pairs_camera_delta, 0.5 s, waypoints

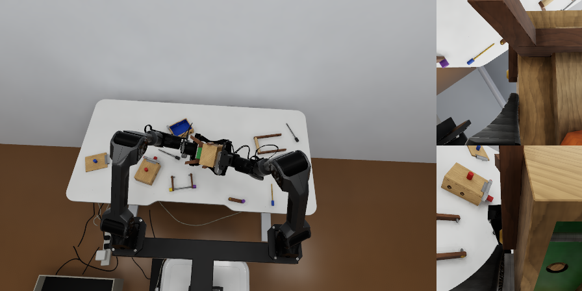R -29 37 1083, -82 -20 53, 20 -98 -7, 98. L -39 30 1145, 92 17 34, 21 -97 -8, 84. Camera 1200, 2 -46 -89

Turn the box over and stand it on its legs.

R: position x=+0 y=-1 z=+0 rotation rx=+0.0 ry=+0.1 rz=+0.1 grip=-54 | L: position x=+0 y=+0 z=+0 rotation rx=+0.1 ry=+0.0 rz=+0.1 grip=-42
